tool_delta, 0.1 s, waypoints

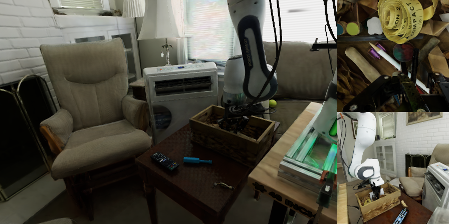R 247 470 689, 1 100 -1, -100 1 -8, 22. Camera 512, -3 43 90, 100 7 0

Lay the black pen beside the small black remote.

R500503502499499500501
